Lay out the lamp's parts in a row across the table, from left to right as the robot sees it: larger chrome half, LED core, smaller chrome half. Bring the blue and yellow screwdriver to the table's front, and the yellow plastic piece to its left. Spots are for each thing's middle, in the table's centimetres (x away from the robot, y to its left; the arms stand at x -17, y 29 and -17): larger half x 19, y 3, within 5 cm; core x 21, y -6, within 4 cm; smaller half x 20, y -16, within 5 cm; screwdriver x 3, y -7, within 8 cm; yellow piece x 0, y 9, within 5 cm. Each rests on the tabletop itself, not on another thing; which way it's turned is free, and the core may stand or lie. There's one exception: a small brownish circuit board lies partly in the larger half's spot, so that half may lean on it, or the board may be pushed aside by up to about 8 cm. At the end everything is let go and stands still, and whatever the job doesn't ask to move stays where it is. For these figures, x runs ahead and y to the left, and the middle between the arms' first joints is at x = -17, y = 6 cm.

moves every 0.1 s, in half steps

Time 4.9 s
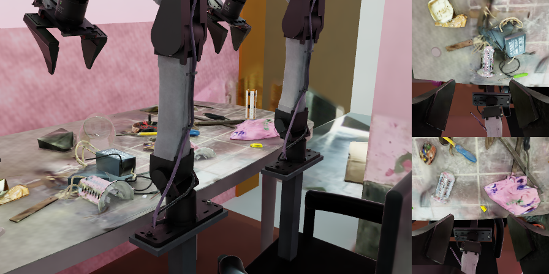C517 R516537592465589528562499579087 L427534489461586532566501575087

R509518495499494496460
R516536488498486491460
R536574474494472481474
R549590462496458477500
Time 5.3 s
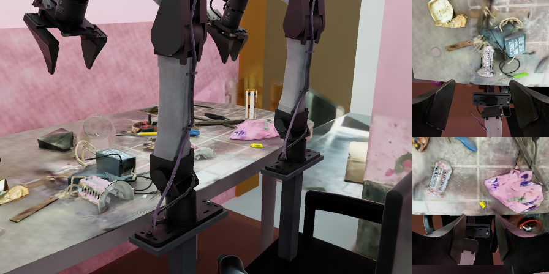C517 R520547589471594520556499583047 L427534489461586532566501575087

R562606456496448474500
R564612457496442474500
R563620460495438473500
R562624461496436471500
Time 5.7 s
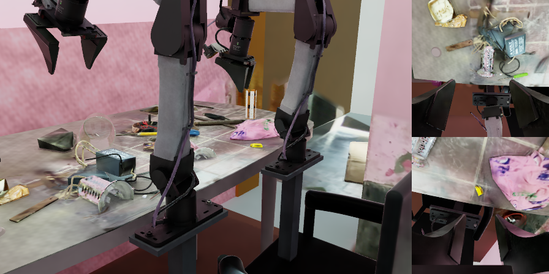C517 R531568581484599505532500595047 L427534489461586532566501575087

R560616468497438473500
R556604472499440474500
R545582484503450479500
R538566488503456482500
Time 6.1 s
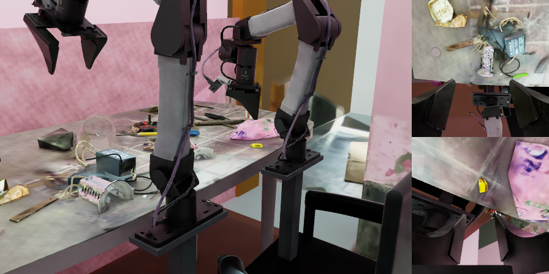C517 R540586575497600497508504600047 L427534489461586532566501575087

R526542493505466488500
R519524497505474490500
R513508499505482493500
R510498499504488496500
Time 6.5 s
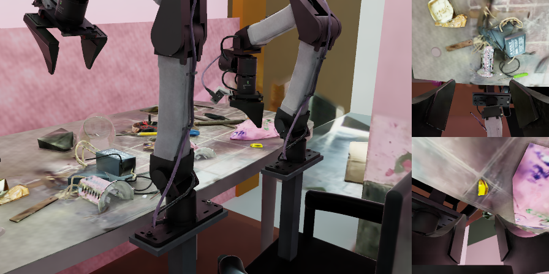C517 R542591576500600498498502600047 L427534489461586532566501575087

R510496496502492496500
R512496492502492496500
R513496491500494494500
R512496489500494494500
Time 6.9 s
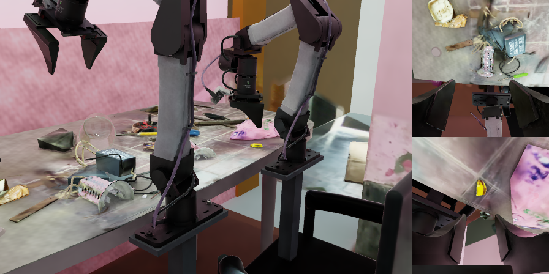C517 R542591576500600499496501600047 L427534489461586532566501575087

R510496491499496496500
R510496491
R510498491
R509498489
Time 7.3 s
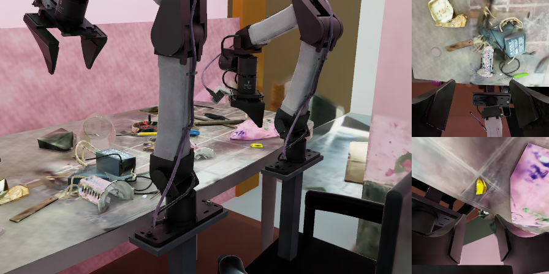C517 R543590576501600500494500600047 L427534489461586532566501575087

R508500491
R505500493
hold
hold
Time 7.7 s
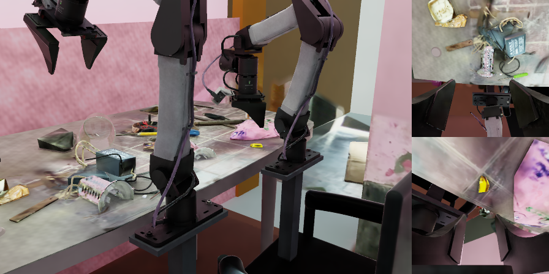C517 R544590575502600498494502600047 L427534489461586532566501575087

hold
hold
R498520504500504500500
R500542506500510500500
R498556510501512501500
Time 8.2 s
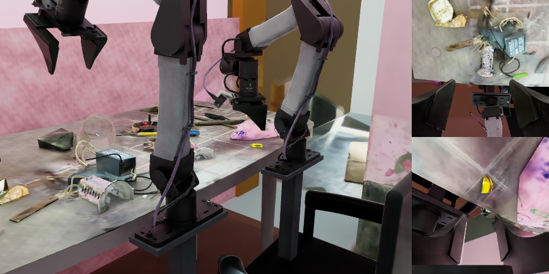C517 R545593574504600496495504600047 L427534489461586532566501575087

R492560518504514502500
R486554523507514505500
R484548525508512506500
R486544523508510506500
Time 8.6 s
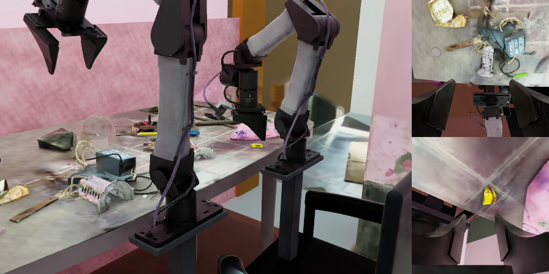C517 R545601573504600496496504600047 L427534489461586532566501575087

R487542522507508505500
R489540521505508503500
R489540521505508503500
R489528518507508505500
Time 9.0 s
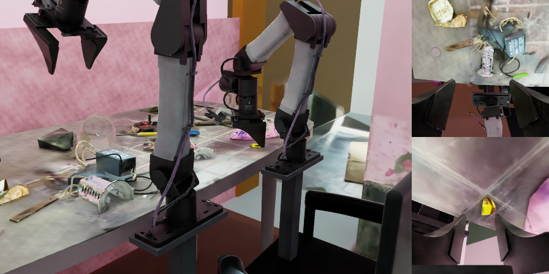C517 R545606574504600496497504600047 L427534489461586532566501575087

R489520518505508506500
R490510516504508504500
R490508516504508504500
R493508514503508503500
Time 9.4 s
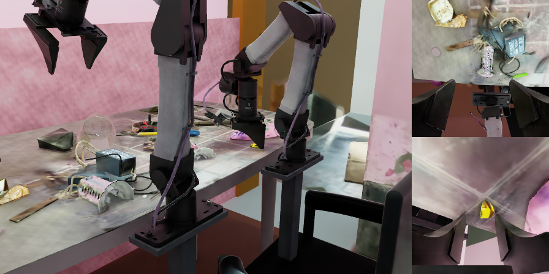C517 R544607574503600497497503600047 L427534489461586532566501575087

R493508514503508503500
R494506511503508503500
R495504507
R496502504
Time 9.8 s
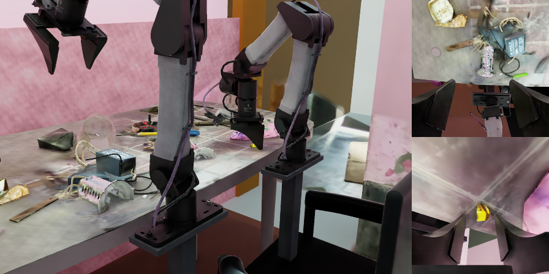C517 R544608576502600499500501600047 L427534489461586532566501575087

hold
hold
hold
hold
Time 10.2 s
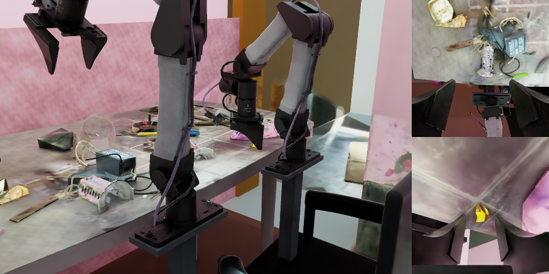C517 R544608576502600499501501600047 L427534489461586532566501575087

R501500499499498499460
R501500499499498499460
R501500499499498499469
R500498500500498500485
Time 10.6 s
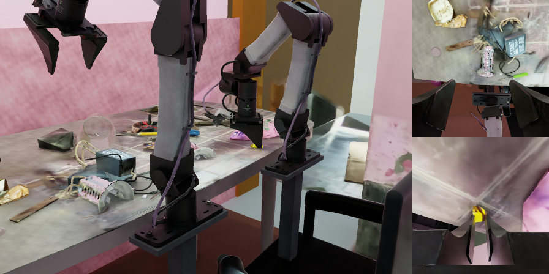C517 R544608576502600499501501600016 L427534489461586532566501575087

R500498500500498500485
R500498500500498500485
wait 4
R500476500
R500450500
R495412494500500500490
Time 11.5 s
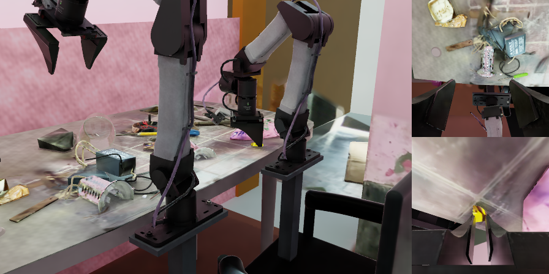C517 R544605576502600498501502600016 L427534489461586532566501575087

R489382491
R473394463500508500490
R459418429495512497490
R437456393492522494490
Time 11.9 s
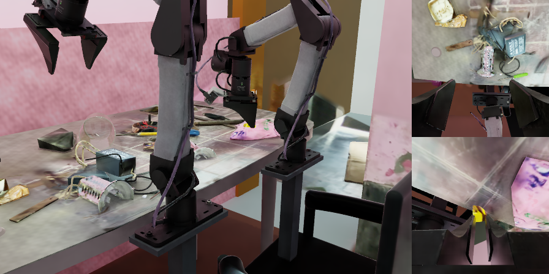C517 R536591572500600501499499600016 L427534489461586532566501575087

R420474376492532494490
R403484372496542496490
R394490375497548497490
R390494376500552500490
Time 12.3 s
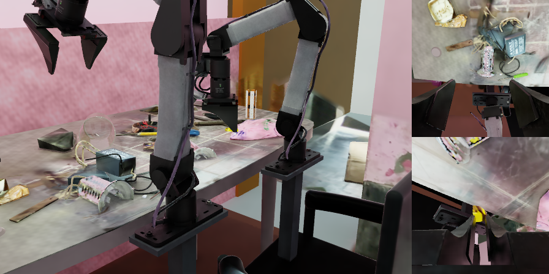C517 R521589552504600498506501600016 L427534489461586532566501575087

R386494377501554501490
R380494377501554504490
R376496378501552504490
R389510390500546506490
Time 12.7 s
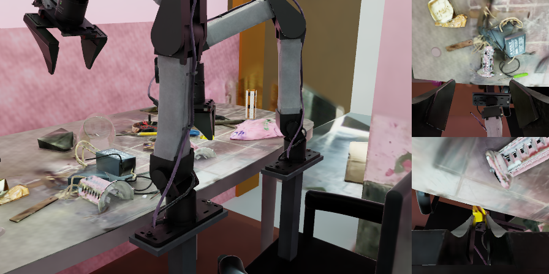C517 R503589532505600499524500597016 L427534489461586532566501575087

R403524402500542506490
R433550431501532504490
R448568450500524506490
R465564470498516507490
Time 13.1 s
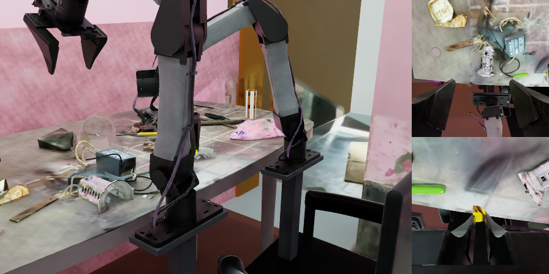C517 R493596522505600499536499593016 L427534489461586532566501575087

R476558482498512507490
R488540487498508504490
R489526488498504504490
R492516488
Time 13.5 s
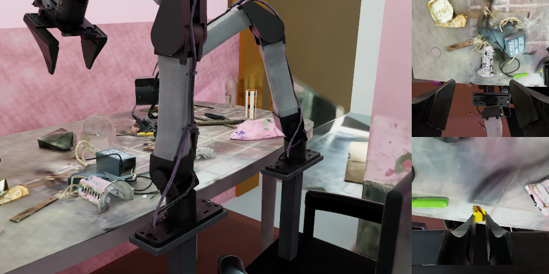C517 R492601522503600499539500592016 L427534489461586532566501575087

R495512488
R499512490
R499512490
R502512490
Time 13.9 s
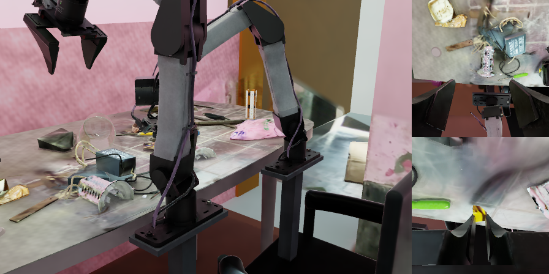C517 R491601521502600499539500592016 L427534489461586532566501575087

R501508492
R502504496
hold
hold
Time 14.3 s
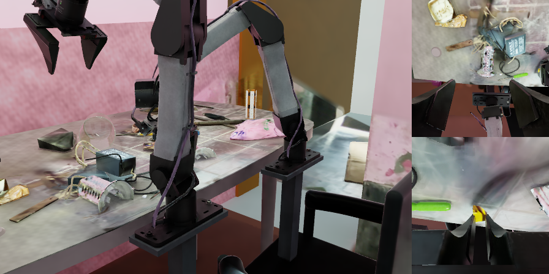C517 R491602520503600499540500592016 L427534489461586532566501575087

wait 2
R500512500
R500526500
R500532500
R499532501
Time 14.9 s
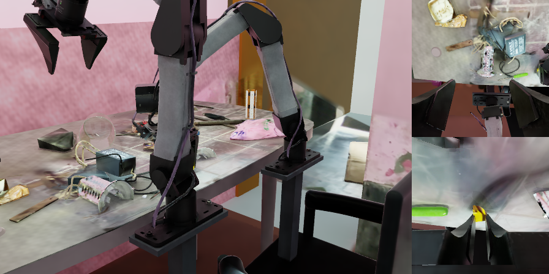C517 R492606521504600499540500592016 L427534489461586532566501575087

R494520500
R492508499
R494502500
hold
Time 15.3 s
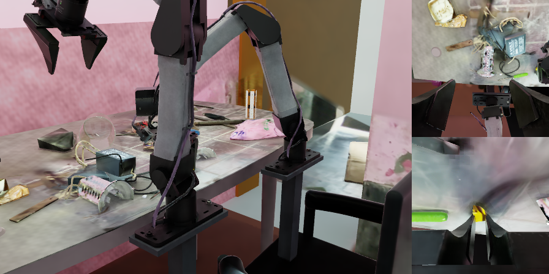C517 R491608521503600499540500592016 L427534489461586532566501575087

hold
hold
R499500501500500500520
R500500500500500500520
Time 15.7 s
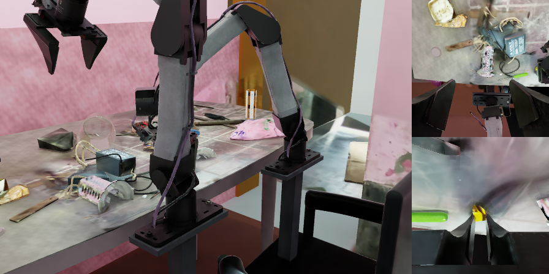C517 R491608521503600499540500592025 L427534489461586532566501575087

R500500500500500500518
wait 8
R500478500
R500456500
R498418504
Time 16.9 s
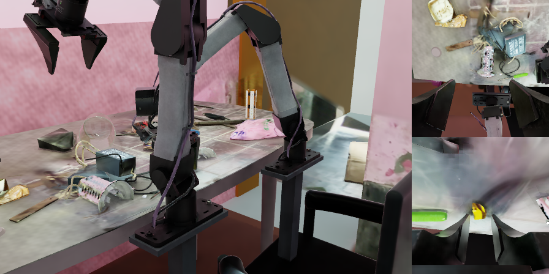C517 R492607521504600499540500592035 L427534489461586532566501575087

R495382507
R495378531500492503500
R502388557501486501500
R509422601501474499500
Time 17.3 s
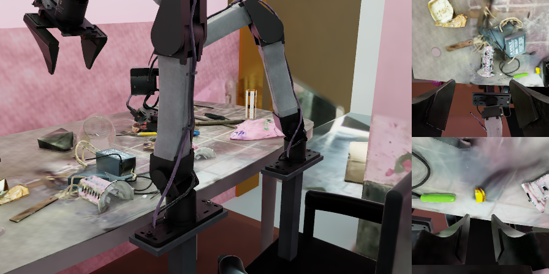C517 R488594524502600498537501593035 L427534489461586532566501575087

R507448635502464496500
R502464656500454497500
R495470660500444500500
R490478661500440500523
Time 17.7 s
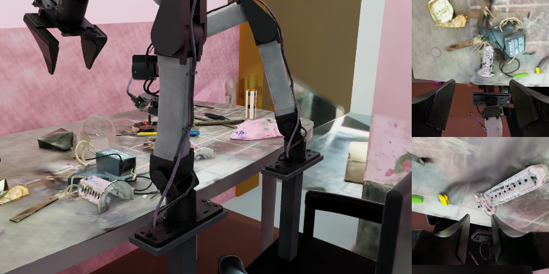C517 R487590548501600499524501597039 L427534489461586532566501575087

R492490660500436497523
R492494660499436496514
R492492660499436496500
R492490651500438497500
